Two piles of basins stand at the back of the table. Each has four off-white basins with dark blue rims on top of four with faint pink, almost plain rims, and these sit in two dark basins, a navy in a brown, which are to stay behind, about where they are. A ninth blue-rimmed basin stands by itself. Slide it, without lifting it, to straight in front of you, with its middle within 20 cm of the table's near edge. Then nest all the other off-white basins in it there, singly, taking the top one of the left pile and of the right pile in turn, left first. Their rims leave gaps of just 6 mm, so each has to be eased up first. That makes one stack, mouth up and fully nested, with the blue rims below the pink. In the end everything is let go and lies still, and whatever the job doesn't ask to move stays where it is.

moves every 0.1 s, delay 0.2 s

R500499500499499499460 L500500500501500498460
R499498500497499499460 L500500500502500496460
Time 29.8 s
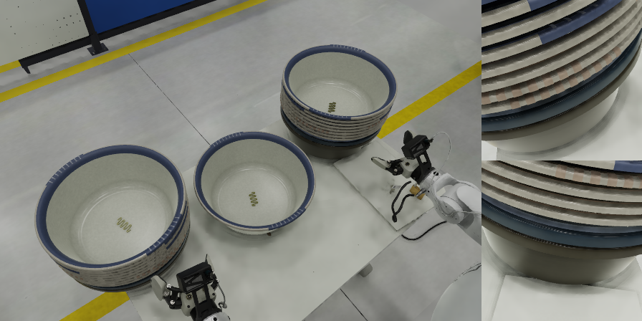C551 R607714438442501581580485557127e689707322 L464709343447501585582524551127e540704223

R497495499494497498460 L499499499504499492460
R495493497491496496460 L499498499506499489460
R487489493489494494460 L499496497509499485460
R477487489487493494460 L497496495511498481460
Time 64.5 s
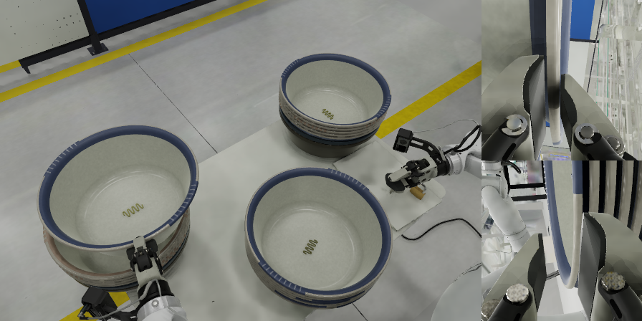C551 R600704400403511477511599503020e707681353 L454671339467514593496401513008e517688217

R531508560499528497500 L554493484501526501492
R525507561499529498500 L557498488500528501492
R520507561499530498500e497514488 L559498493500530501492
R511506555499529499500e490521490 L559499499500529500492
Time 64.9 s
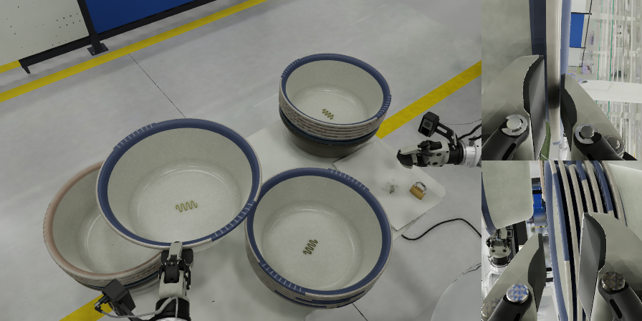C551 R612705426402513518512599497020e712679349 L478668333505513599502401513008e517682209

R503503550499528501500 L559501503500529500492e484491510
R496501541500524500500 L556501508501527500492e482494517
R491502533500521500500 L552499511501524501492
R488502523500517500500 L545499511501521501492
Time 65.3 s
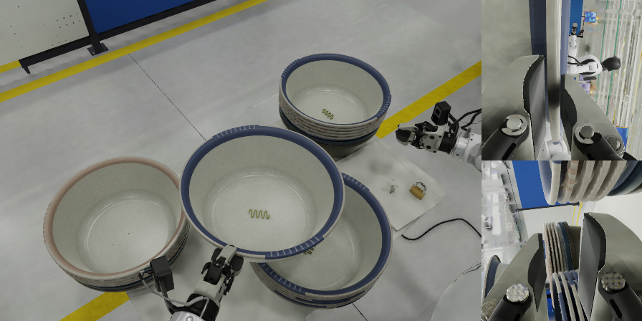C551 R615706449419513557510599491020e707686346 L503670334546514588507401512008e512677211

R487502515500513500500 L539497511502518500492
R489501508500507500500 L525496509501511500492
R492502504499503499500 L516495507501507500492
R496503502 L506496504501503500492
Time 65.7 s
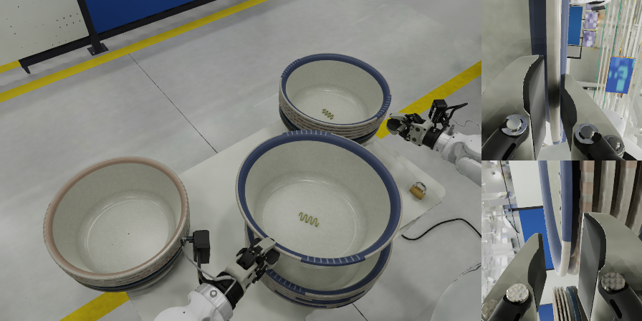C551 R611705457432512572507599490020e701692347 L520671337567514573510401510008e506676218

R498503499 L502496501
R499504498 L499497500
R499505498 L499497500
R500505499 L499496500
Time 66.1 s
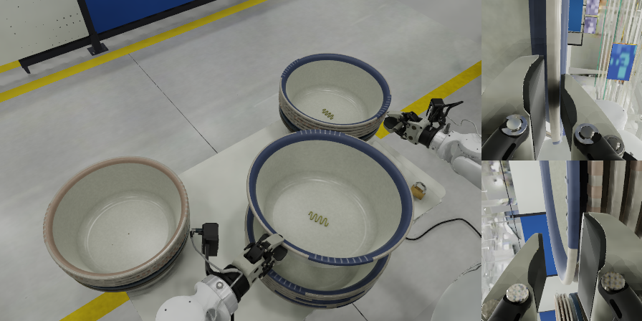C551 R610705458433513573507599489020e699693348 L522671338568514572510401510008e505677221

R500505499 L499496500
R500504499 L499497500
R500503499 L500498500
R501502500
hold
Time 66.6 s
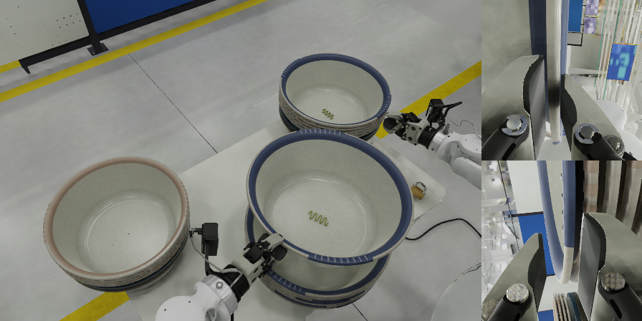C551 R610706457433514573508599489020e699693348 L522670338568513572510401509008e505677221

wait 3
R496500505 L500505500
R492499509 L500510500
R490496511 L501523501
R490497510 L503532501499500501492
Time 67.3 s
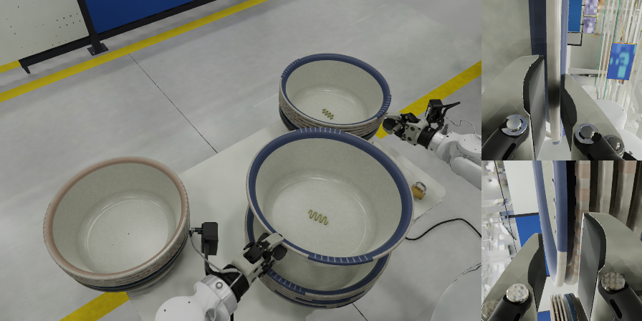C551 R609707459433515573509599489020e698693349 L521671338568513572510401508008e506678221

R492496508 L503540501
R493494506 L503544500498501500492
R494494505 L502546500
R494493504 L502544500
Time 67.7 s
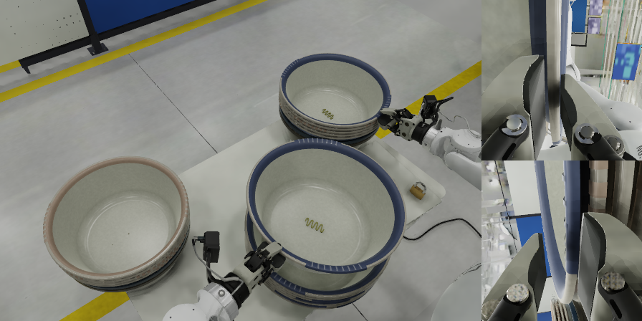C551 R607706462433515573509599489020e695693352 L522685339568514572512401508008e508681221

R494493504 L502538500
R495493503 L502533500
R497488502501500501480 L502522500
R499482501501500501480 L502514499
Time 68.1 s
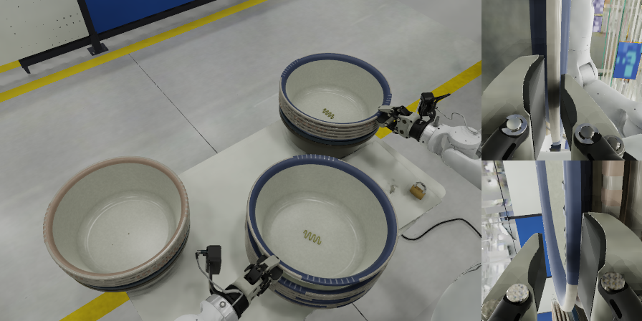C551 R605705464433515573509599488020e694693353 L522699339568514572512401508008e510685222

R500465501501500502492 L499507496499500500514
R500451501502500502492 L496505494499500500513
R500440497503498502492 L487503488499498500509
R500435493503496502492 L480503483499495500500
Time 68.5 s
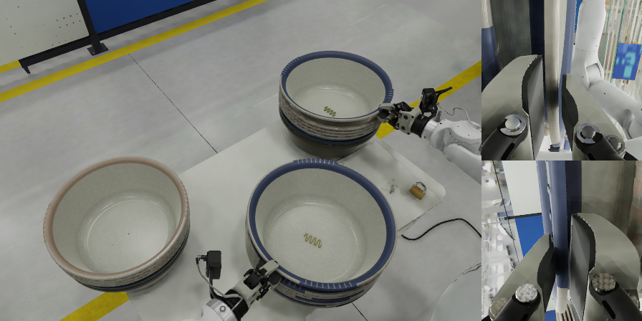C551 R605697463433516572510599487009e695691354 L521702338569514571511401508019e511685221

R502436481504491502492e513489501 L469506479498489500500
R503440470504487502492e517488497 L462508478498485500500
R503456459502483502492 L453510478498481500500
R502468451502479502492 L446511479498477500500
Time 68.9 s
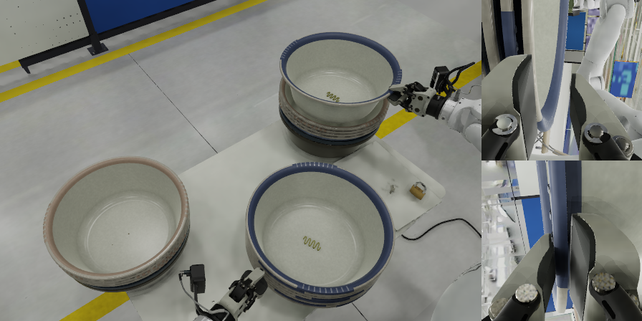C551 R605675455424514563510599489009e701686355 L509702331558513581510401509020e513682214

R500484445502476501492 L439512484497473500500
R498492443502474500492 L436513488497472500500
R492497441500472500492 L437512494499471499500
R488496440501471501492 L438513500499469499500
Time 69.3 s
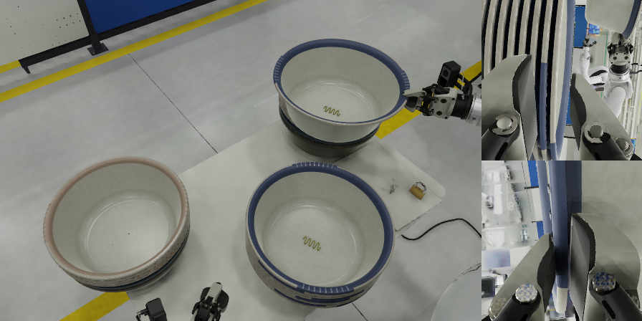C551 R604668431406512532511599494009e709680352 L483704326523514596506401513020e518681207

R483496442501472501492 L446512506499471499500
R478498444500473500492 L453509511499473500500
R475495449501474501492e484500519 L464507516499476500500e512525519
R474493453501476501492e478507520 L474506518500478500500e512526524
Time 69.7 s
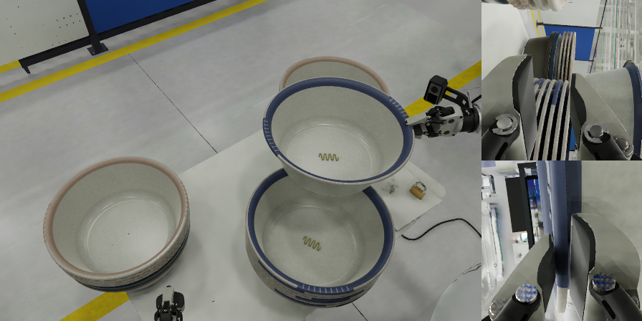C551 R597668406401513490513599499009e710676354 L457708328478515597499401515020e523686209

R475491461501481502492 L483503518501483500500
R477491466501484503492 L490503518500488500500
R484493477500489502492 L494503513500493500500
R489494485500493502492 L499502510500497500500
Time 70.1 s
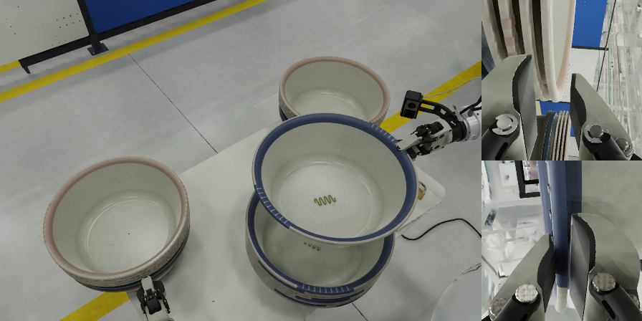C551 R588668389408513462513599503009e703677361 L447709334453515587495401514020e526694216

R494495494501497502492 L499504504
R498495498 L501504501
R500495500 L501505500
R500495500 L502505500
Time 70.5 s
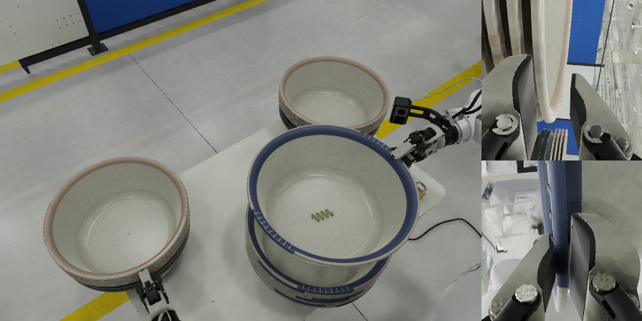C551 R585668385411513457512599504009e700679363 L446708336450513586495401512020e526696219

R499495500 L502504500
R499495500 L502504500
R500497500 L502503500
R500498500 L501502500
hold
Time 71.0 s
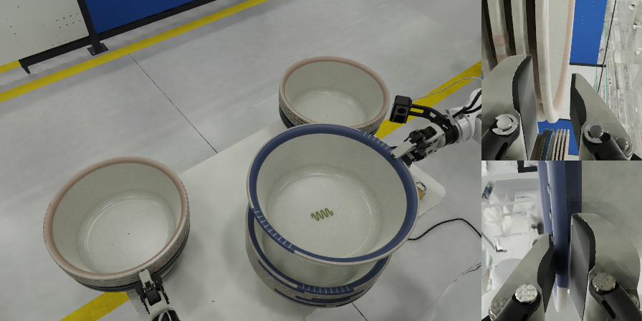C551 R585667385411512456511599504009e699679363 L446709336451514586495401513020e526696219

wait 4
R500505500 L499500504
R500510500 L497500509
R499522499500500498492 L495499511
R499532499 L493499511
